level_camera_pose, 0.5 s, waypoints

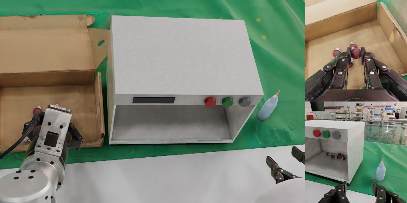R 385 767 383, -37 43 82, 91 0 41, 59. L -87 825 475, 0 60 80, 98 17 -12, 18. Camera 886, 12 83 54, 99 -14 0
R596692346463543582591500541059 L478706369500560580598517488018

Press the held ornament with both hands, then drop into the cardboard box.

R598692346464544583592500540060 L478706369500559580598517488044
